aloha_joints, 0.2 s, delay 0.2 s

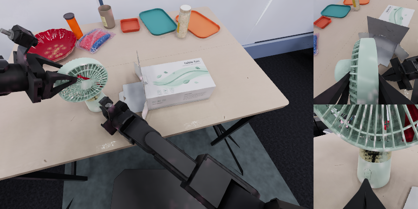R joints -8 -5 52 -86 -4 2 18, 451 222 50, 56 80 -22, 81 -58 -1, 0. L joints -2 -65 -3 123 62 -16 -45, 466 260 212, 60 -55 -59, -73 -68 -10, 40. Torso joints 80. Base. Camera 216 24 491, 50 1 -87, 0 -100 -1
[-0.031, -1.127, -0.054, 2.150, 1.091, -0.282, -0.782, 0.40, -0.148, -0.094, 0.913, -1.494, -0.073, 0.031, 0.313, 0.00, 0.080, 0.000, 0.000, 0.000]

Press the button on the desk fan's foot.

[-0.025, -1.127, -0.058, 2.149, 1.097, -0.277, -0.789, 0.74, -0.168, -0.094, 0.931, -1.491, -0.084, 0.023, 0.313, 0.00, 0.080, 0.000, 0.000, 0.001]
